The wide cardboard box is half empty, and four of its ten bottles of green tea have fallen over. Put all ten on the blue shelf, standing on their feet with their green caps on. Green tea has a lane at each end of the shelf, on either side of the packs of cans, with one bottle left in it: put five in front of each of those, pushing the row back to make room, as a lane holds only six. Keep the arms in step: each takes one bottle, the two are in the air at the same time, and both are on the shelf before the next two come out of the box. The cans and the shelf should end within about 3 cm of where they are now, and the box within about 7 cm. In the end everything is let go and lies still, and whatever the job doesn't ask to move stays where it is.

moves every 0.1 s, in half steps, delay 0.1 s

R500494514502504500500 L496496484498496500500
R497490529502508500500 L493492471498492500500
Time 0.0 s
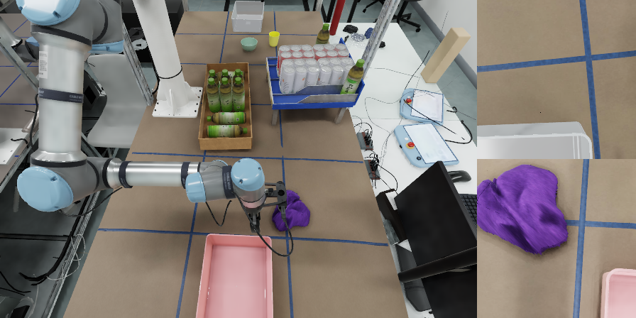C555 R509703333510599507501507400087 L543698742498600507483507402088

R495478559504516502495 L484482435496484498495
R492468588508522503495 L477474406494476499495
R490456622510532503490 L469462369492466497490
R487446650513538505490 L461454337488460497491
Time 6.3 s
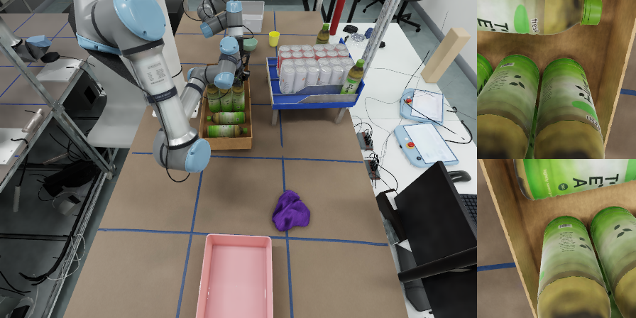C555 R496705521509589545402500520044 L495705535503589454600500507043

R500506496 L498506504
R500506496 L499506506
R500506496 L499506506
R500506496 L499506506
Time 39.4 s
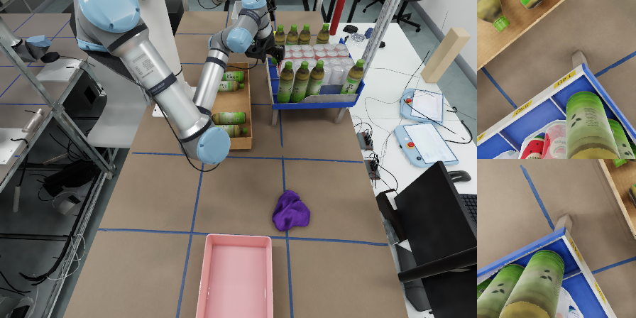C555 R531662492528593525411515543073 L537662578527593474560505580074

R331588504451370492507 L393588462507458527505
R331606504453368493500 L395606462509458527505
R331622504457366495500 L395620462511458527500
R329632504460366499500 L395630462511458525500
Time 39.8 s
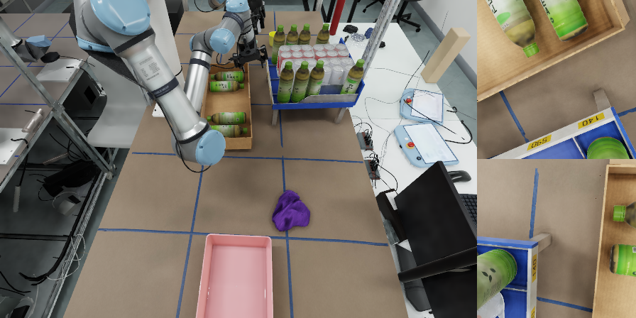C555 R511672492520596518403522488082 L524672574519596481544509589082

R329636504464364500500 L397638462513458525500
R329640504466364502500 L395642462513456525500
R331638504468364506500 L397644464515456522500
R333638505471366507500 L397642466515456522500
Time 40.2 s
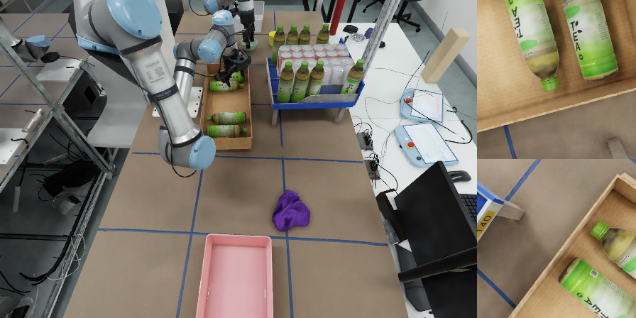C555 R491688493511599511426516435082 L512688569512599489527508596082

R348626506475376509500 L406632469514460520500
R360616504479386511500 L414622472514464516500
R384596504485406510500 L429600476512470515500
R404582503487422510500 L441582479509476511500
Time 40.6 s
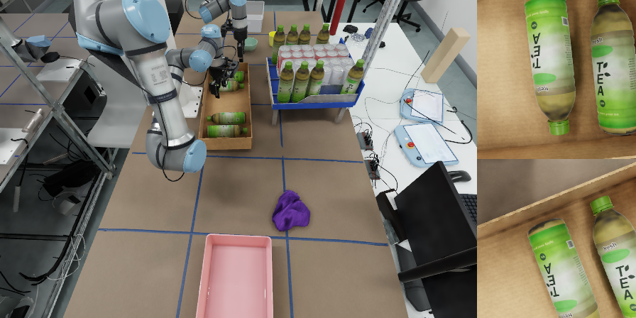C555 R472704494504600504468505405082 L500704565504600496510503599082

R430558502493442507500 L458558483507482507500
R452542502495460505500 L470542487505488505500
R470526501496474502500 L481526492502492504500
R484514500498486502500 L489514493
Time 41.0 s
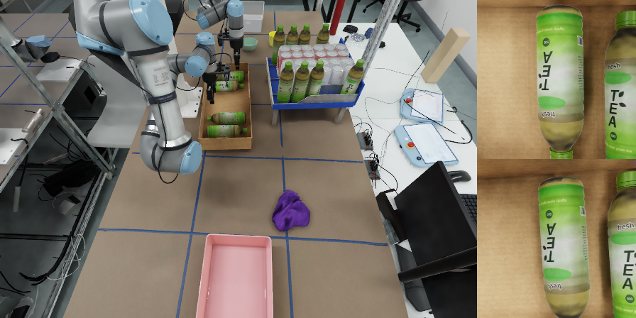C555 R463712494500600500495500400082 L495712563500600500502500600082

R492508499498492500500 L496506496
R496504500 L498502496
hold
hold
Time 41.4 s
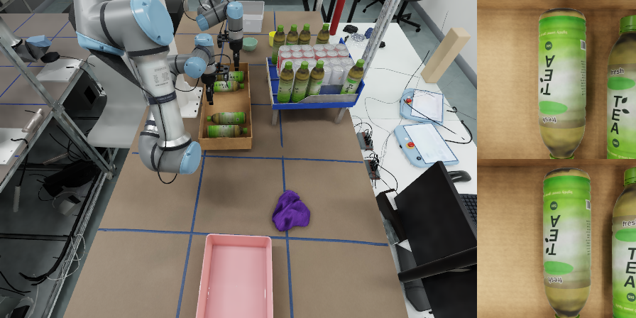C555 R462713494500600500499500400082 L494714563500600500500500600082

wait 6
R512512499502500498500 L488512499
R522524499502500496500 L478526501500500504500
R546548501501500490500 L454550499499500510500
R566570498500500484500 L436572501500500516500
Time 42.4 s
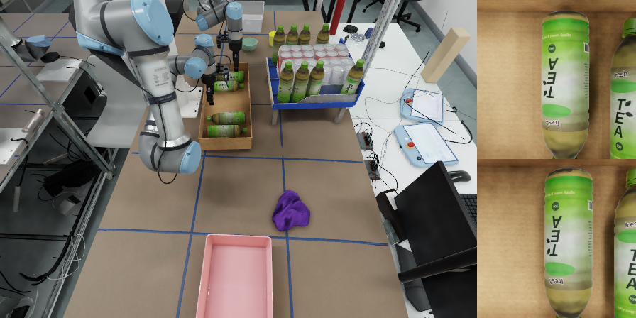C555 R462714494501600500500500400082 L492715562499600500500500600082

R584592498499500478500 L415594500501500522500
R597608499499500474500 L403608499501500524500
R592612497499500476500 L405612499501500522500
R586612498499500478500 L413612500500500520500
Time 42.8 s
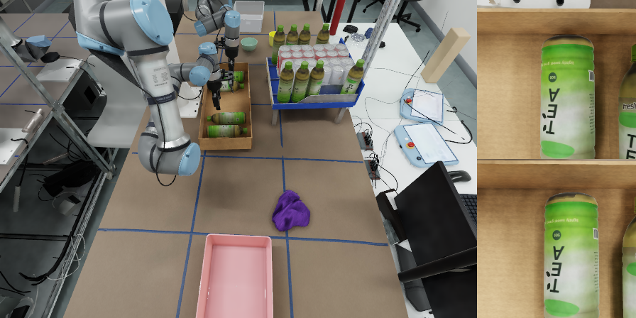C555 R471724495508600500500500400082 L483725562491600500500500600082

R570610496500500484500 L430610500502500516500
R558608495501500488500 L442608501501500512500
R544604495501500492500 L456606503501500508500
R534602496 L468602504
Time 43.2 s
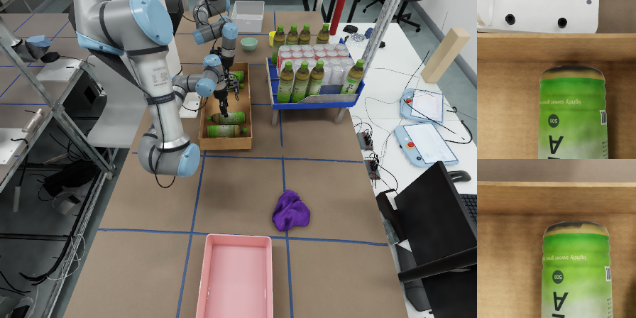C555 R480738495516599500500500400082 L474738561484599500500500600082

R526584495 L476586505
R518570496 L484570504
R512546497500500500460 L490548503500500500460
R508528499500500500460 L494530503500500500460
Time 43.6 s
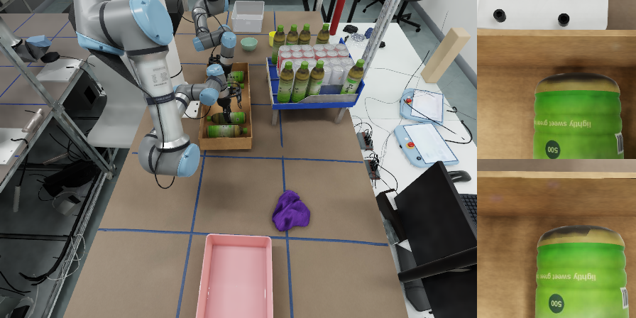C555 R483748494517598500500500400082 L471748561483598500500500600082

R506514499500500500460 L498516504500500500460
R504506500 L498508504
R502502500500500500460 L500504504500500500460
R502502500500500500460 L500502504502500500460
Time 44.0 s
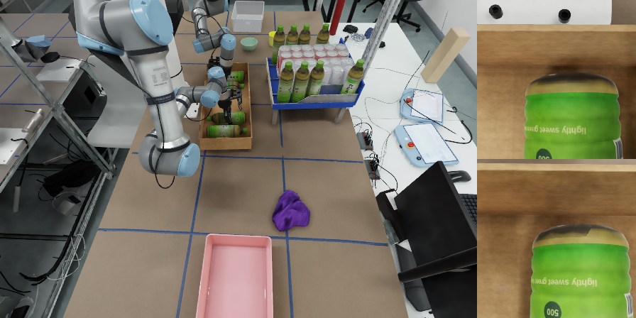C555 R484751494517598500500500400064 L471750561483598499500501600064

R502500500500500500460 L500502504502500500460
R502500498500500500460 L500502504502500500460
L500502504
L500502504
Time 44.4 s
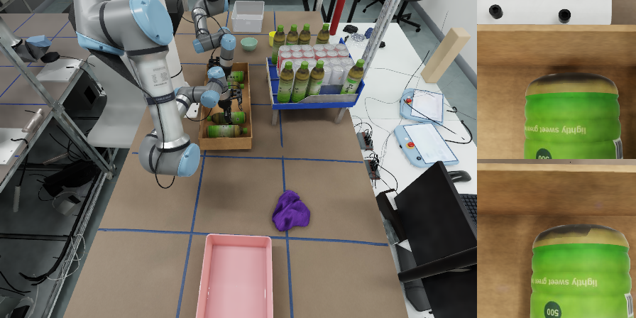C555 R484751494517598500500500400064 L471750561483598500500500600064

L500502504
L500502504
L500502504
L500502504
L500502504
R502488498504512496490 L500490504497502494490
R502474498509522491490 L502476504495502489490
R500448500518542484490 L504450504489506477490
R498424502527558477490 L506424497484508468490
R502400504541576471490 L516398498479512456490
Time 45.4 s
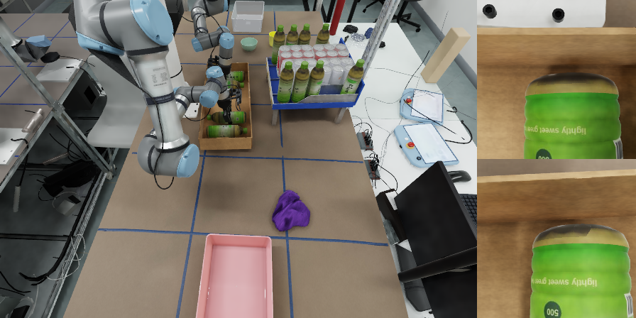C555 R484748494521598501492503400063 L471749562487599499501501600063

R508382503550592466490 L522382501476514448490
R519376506560600465490 L535378508473516443490
R527374507568606466490 L546376515473516439490
R535378508577604469490 L559378523474516435490
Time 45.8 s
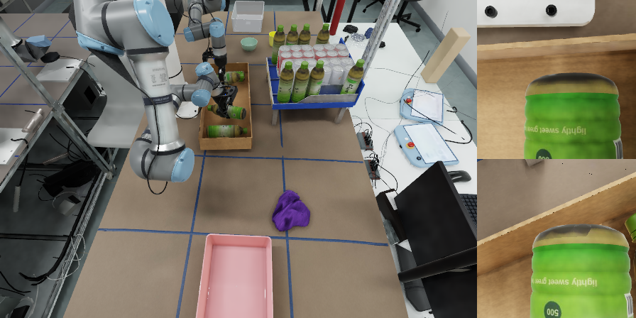C555 R485736495535593509460523411063 L473736563507599490508509599063

R541382509583602470490 L570380528474516433490
R545386509590600473490 L574382532476516430490
R547388509594596477490 L579382535478516430490
R549388508600592480490 L579382537478514430490
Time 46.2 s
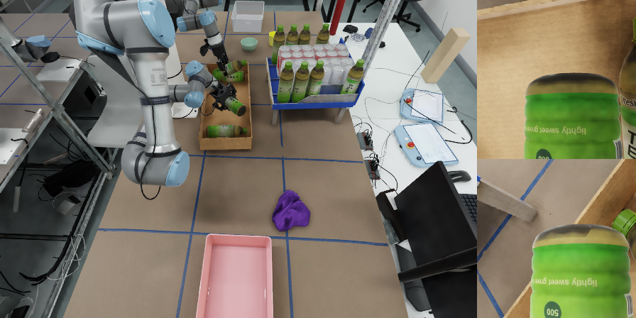C555 R489722496553583519434554448063 L481723566532592479518515597063

R551388508605588482490 L581382537479514428490
R555390508611584485490 L581384537482512430490
R559390507615580487490 L583386537482512430490
R565396504620572490490 L589390534484510429490
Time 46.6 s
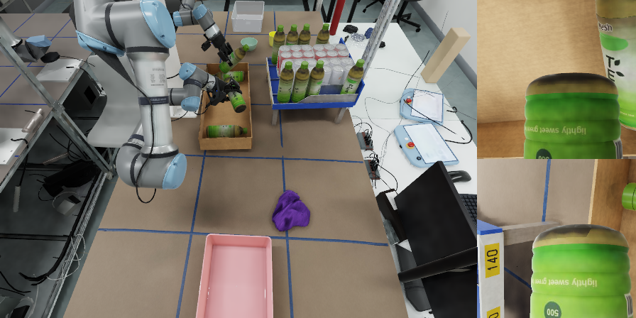C555 R496709497568567528430571501063 L490710571556577470529516594063

R573402504622568492490 L595396533486510429490
R587410500624560496490 L608406530485508427490
R600414498626554495490 L620412526487506427490
R620428494623544498490 L635428520488504431490
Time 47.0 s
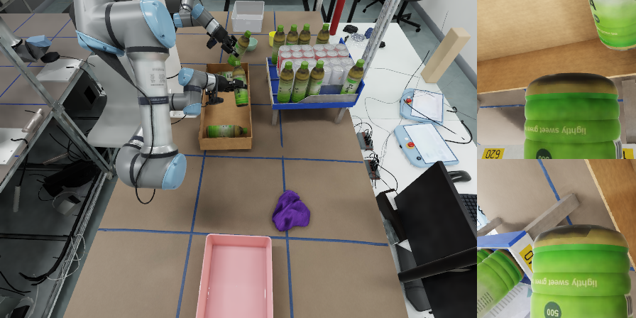C555 R504698498580548536440559554063 L502698574574556462538512592063

R636444492619538498490 L648442513490502433490
R634458490605528500490 L644456505491500443490
R630468489591522499490 L635466502492500449490
R604478490570514500490 L607474500493500461490
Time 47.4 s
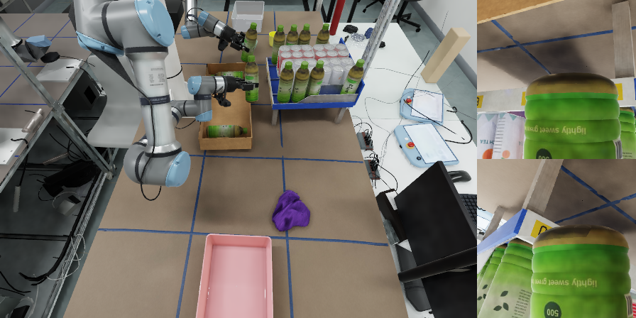C555 R519691498587529540452525584063 L518691575585532459542504591063

R581482490552510500490 L585480500495500470490
R554488494534506500490 L554484500496500480490
R534490496520504500490 L534488500497500488490
R518492498512502499490 L518490500497500494490
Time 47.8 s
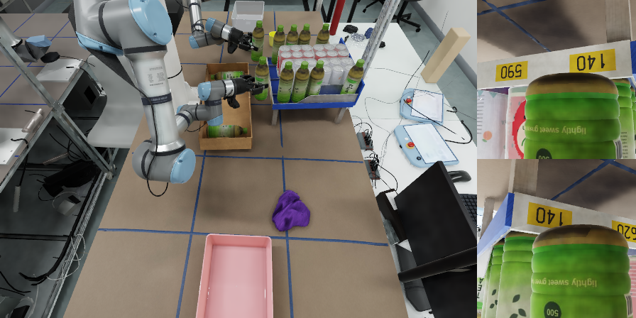C555 R529690497589519542457504590063 L529690575589520458542500591063

R510494497506500499490 L510492501
R506496497 L506494501
R504496498 L504494502
R504496498 L502494500
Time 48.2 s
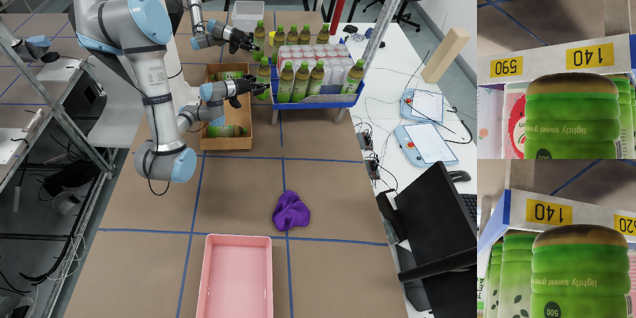C555 R531689497589518542457501590063 L530689575589518458542500591063

R502496498 L502494500
R502496498 L502494500
R502496498 L502494500
R502496498 L502494500
L502494500
L502496500
hold
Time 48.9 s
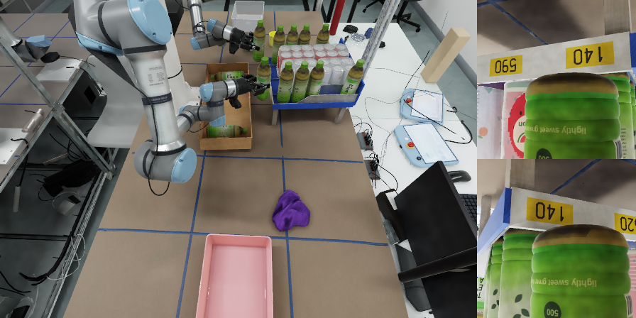C555 R531689497589518542457501590063 L530689575589518458542500591063

hold
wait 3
R520502500 L520504500502500498490
R540504501502502498490 L540506501502500496490
R561506501 L561508501
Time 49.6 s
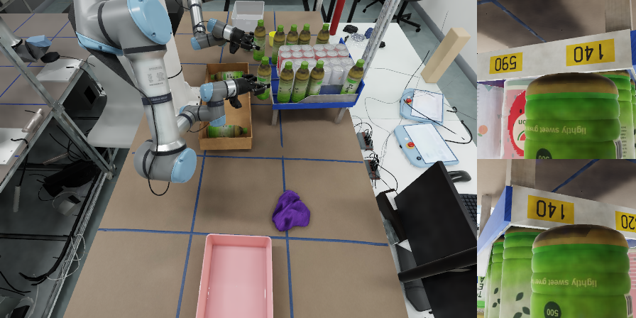C555 R532689497589517542457501590063 L531689575589517458542500591063

R575506501 L572506500
R579504501 L577506501
R581504501 L579504501
R579504501 L579504501
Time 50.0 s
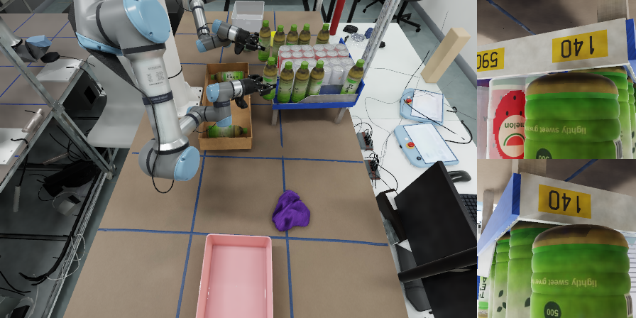C555 R539689497589516542458500591063 L539689575589516458542499591063

R579504501 L579502501
R579504501 L577502501
R579504501 L577502501
R564516501 L563514501
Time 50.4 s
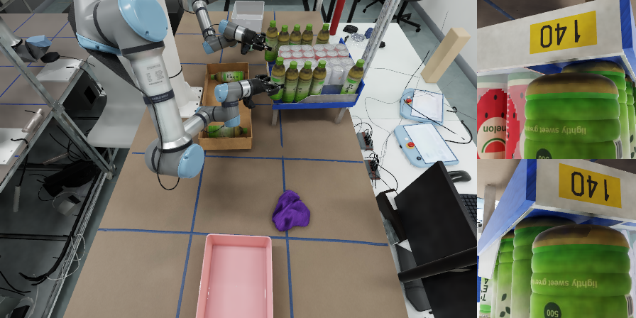C555 R549690497589516542458500591063 L548690575589516458543499591063

R550528500 L551528502
R532534500 L532534502
R518536500 L518536502
R510528501500500500519 L510528501500500500520
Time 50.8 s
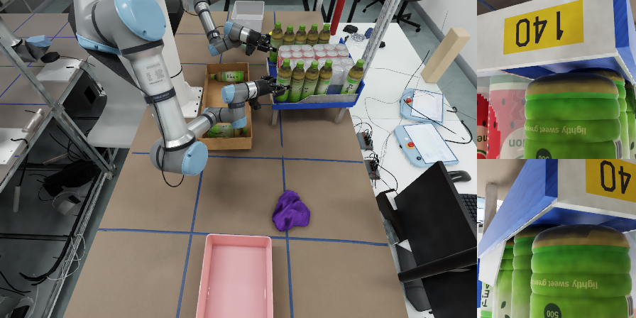C555 R555692497589516542458500591063 L554692575589516458543499590063

R506518501500500500519 L504518502500500500520
R504512502500500500519 L502510502500500498520
R502508502500500500519 L500506500500500500520
R502504502500500500518 L500504500500500500513
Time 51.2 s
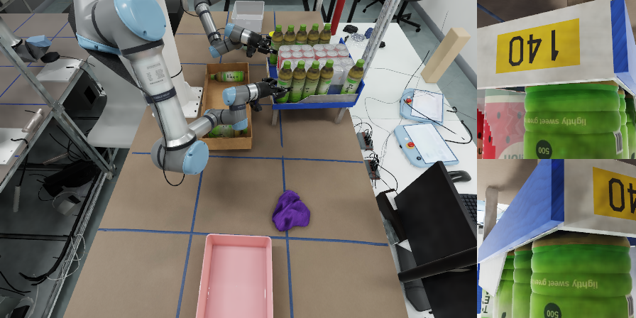C555 R556694497589516542458500591072 L555695575589516458543499590076

R500506502 L500504500
R500504502
R500504502
R500504502
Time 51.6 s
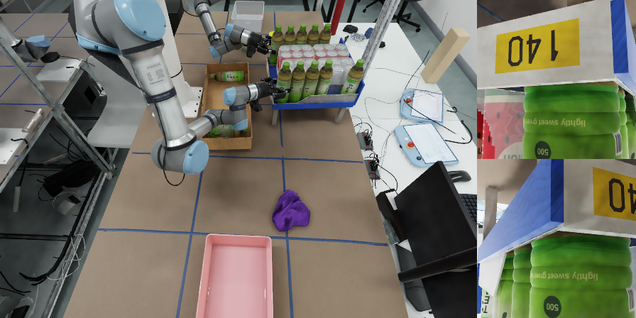C555 R556694497589516542458500591082 L555695575589516458543499590083

R500504502
R500504502
R500504502
R500504502
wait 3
R481498490 L481498508
R462494482 L462496517
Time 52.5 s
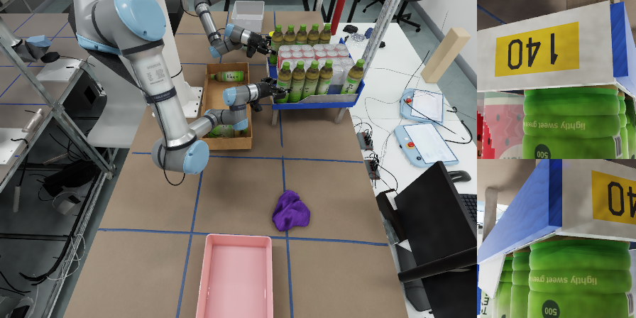C555 R556695497589516542458500591082 L555695575589516458543499590083

R427492464498500504500 L423492533506500499500
R397490450499500506500 L390488545512502499500
R385500445497502525500 L366496544544508501500
R381508443495502543500 L354506539577516503500
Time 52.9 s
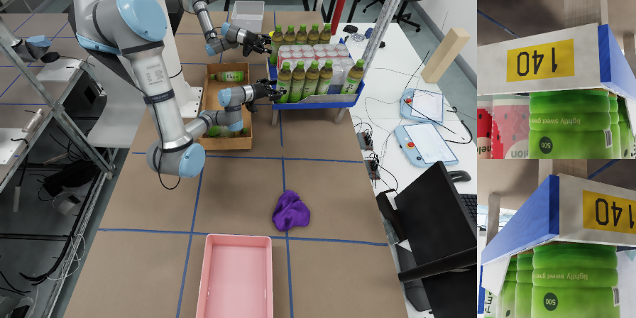C555 R549695494589518542458500591082 L548695578589517458543497590083

R391518448493506557500 L354516529603526506500
R400526453490506566500 L359522520620536506500
R410530456490508568500 L363526514626546509500
R416532457488510570500 L366528512628554511500
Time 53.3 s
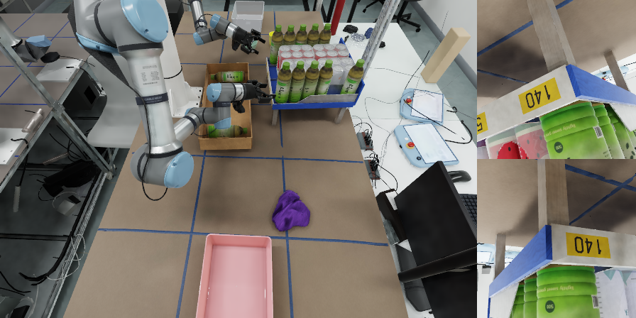C555 R536697488584537540460494591082 L531696582585534460551466579083

R421530459488512568500 L366530512626564511500
R423530459488514568500 L366530512622570514500
R423530459486516568500 L366530512619578516500
R423530459486516568500 L366530512613584519500
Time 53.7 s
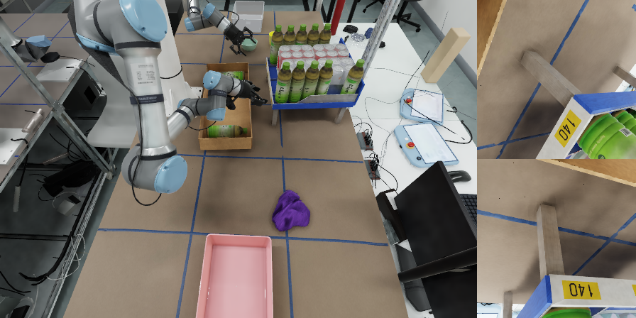C555 R526701484571561534466488593082 L515700583573558465568437537083

R425530460484518568500 L366530512607592522500
R425528460484518566500 L366530512602598524500
R427526464483518564500 L366528510594604527500
R428524466483518560500 L366528510588608530500
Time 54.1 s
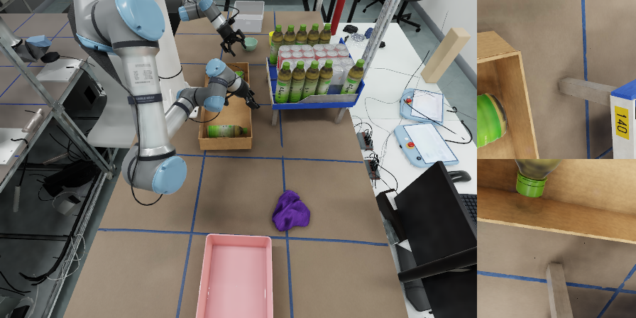C555 R517706479553581525476487596082 L499705584556579474576439480083

R430524466483518560500 L366528510580612533500
R430522466483520558500 L366528510575616536500
R432522468480520557500 L368526509565618539500
R432520468480520557500 L370524509559618541500
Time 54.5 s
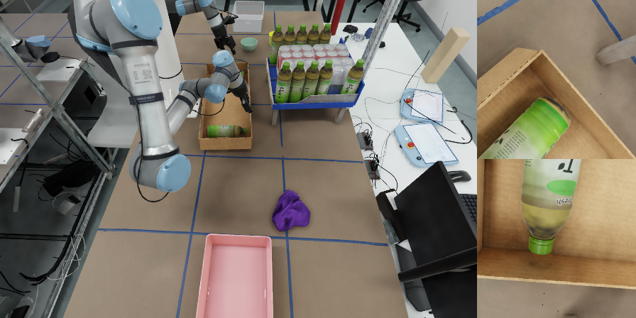C555 R508709475532594515486489598082 L483709585534592484562465430083

R438518471482518550500 L382522508547610541500
R445516474483516546500 L392518507539602540500
R455514477484514538500 L412514504528584535500
R464512482488512532500 L428512504522568530500
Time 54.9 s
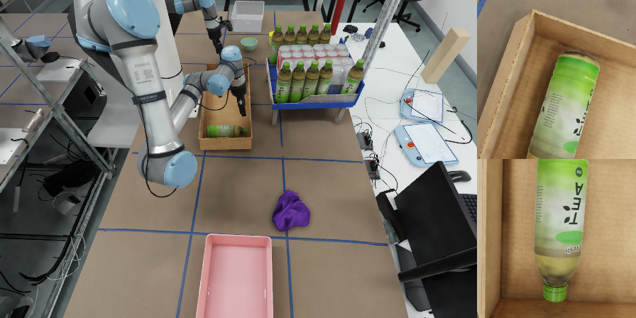C555 R501712472512599505495495600082 L468712586513599494525491404083

R474508487490508521500 L450508502514548520500
R483504490494506515500 L466506502508534515500
R491502493497504508500 L482504500505520509500
R496500496 L490502501503512506500
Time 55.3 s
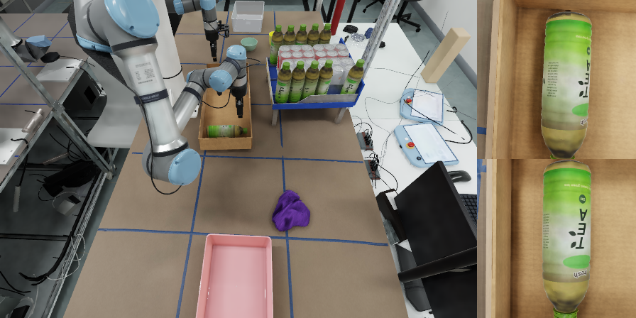C555 R497713470501600501500499600082 L461713586502600500503500400083

L496500500500506502500
hold
hold
hold
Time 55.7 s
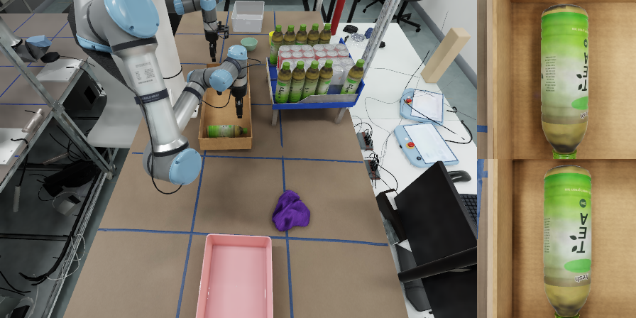C555 R496714470500600500500500600082 L460713586500600500499500400083

hold
hold
hold
hold
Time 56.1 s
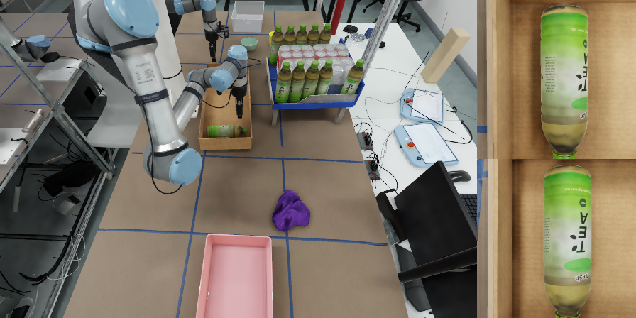C555 R497713470500600500501500600082 L460713586500600500499500400083

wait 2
R488512499500500502500 L512512501502500498500
R476524501499500506500 L524526499504500496500
R452548502499500512500 L548550500507500489500
R430570502500498516500 L570570500508500485500
R412594502501498522500 L591592499512500479500
R398610504499498524500 L605606500511500477500
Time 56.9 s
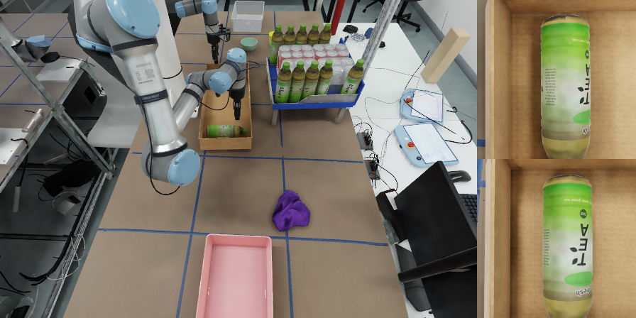C555 R492718470496600500501500600082 L465718586504600502499502400083

R402614503499500522500 L601612500511500477500
R410614503498500520500 L593610499510500479500
R426612501500500516500 L575608501508500485500
R437610499499500512500 L561608501507500489500
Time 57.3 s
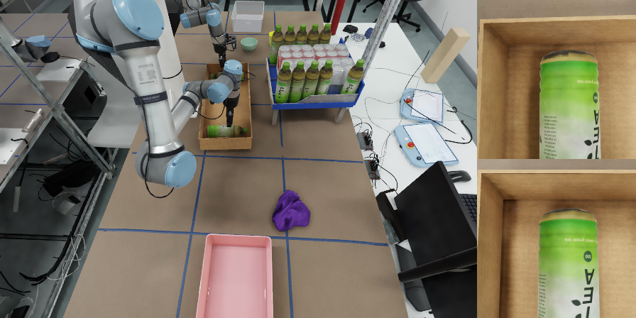C555 R481731471487599500500500600082 L476731586513599506499507400083

R452606500501500508500 L546604501505500493500
R464604498 L536602502
R474588499 L526586501
R482572498 L520570502
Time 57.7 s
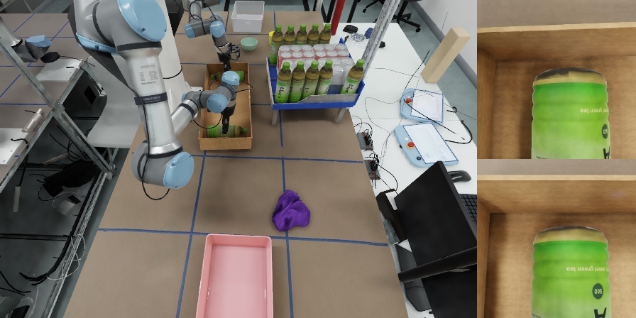C555 R475743471483599500500500600082 L482743586517598509499509400083

R486550498498500500460 L514548500500500498460
R492530497498500500460 L508528501500500498460
R494518499498500500460 L506516501500500498460
R496510498 L504508500
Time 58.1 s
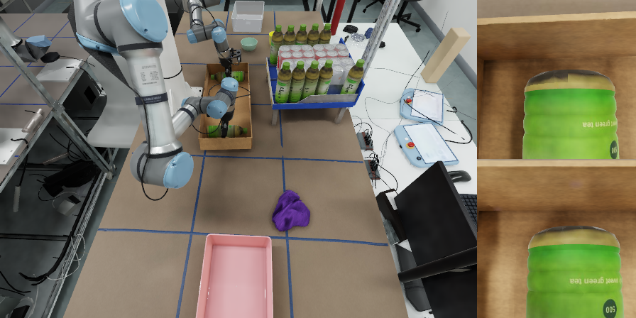C555 R474749471483599500501500600076 L484750586517598509499509400075

R496506498500500500460 L502506500500500500460
R496500496500500500460 L498498504500498500460
R496500496500498500460 L498500504500498500460
R496500496500498502460 L498500504500498500460
